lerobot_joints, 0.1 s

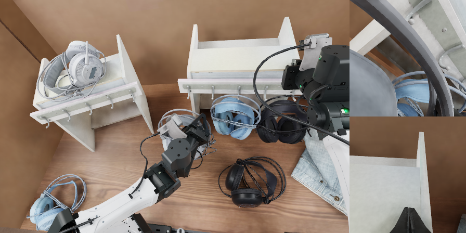R joints 3 82 91 -28 0 -1, 446 -232 426, 95 4 -32, 4 -100 1, 0. L joints -44 69 40 22 -29 -56, 339 40 299, 97 -24 -10, -7 -61 79, 42. Camera -9 -15 859, 53 20 -82, 11 -98 -17
{"right_j1.pos": 2.6, "right_j2.pos": 82.3, "right_j3.pos": 91.5, "right_j4.pos": -28.0, "right_j5.pos": -0.4, "right_j6.pos": -0.7, "right_grip.pos": 0, "left_j1.pos": -44.1, "left_j2.pos": 68.6, "left_j3.pos": 40.1, "left_j4.pos": 22.0, "left_j5.pos": -29.2, "left_j6.pos": -55.8, "left_grip.pos": 44}

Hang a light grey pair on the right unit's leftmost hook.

{"right_j1.pos": 2.8, "right_j2.pos": 83.7, "right_j3.pos": 89.9, "right_j4.pos": -29.7, "right_j5.pos": 0.1, "right_j6.pos": -0.2, "right_grip.pos": 0, "left_j1.pos": -43.2, "left_j2.pos": 68.0, "left_j3.pos": 41.2, "left_j4.pos": 23.3, "left_j5.pos": -28.3, "left_j6.pos": -54.7, "left_grip.pos": 0}
